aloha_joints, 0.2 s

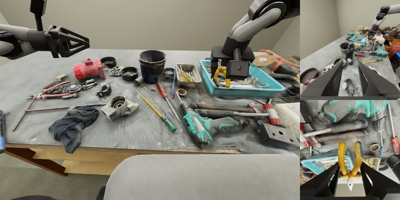R joints -109 63 -89 -102 -2 -43 -76, 404 -189 136, 10 -11 -99, 29 95 -7, 51. L joints -91 82 -92 -85 90 -17 -73, 469 276 225, 37 -91 -17, -93 -37 0, 39. Torso joints 679. Base. Camera 62 61 365, 70 0 -71, 0 -100 0
[-1.591, 1.427, -1.608, -1.491, 1.570, -0.296, -1.278, 0.44, -1.910, 1.094, -1.560, -1.783, -0.033, -0.751, -1.320, 0.57, 0.679, 0.000, 0.000, 0.000]

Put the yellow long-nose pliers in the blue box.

[-1.591, 1.427, -1.608, -1.491, 1.570, -0.296, -1.278, 0.44, -1.921, 1.095, -1.560, -1.740, 0.036, -0.668, -1.375, 0.10, 0.679, 0.000, 0.000, -0.001]
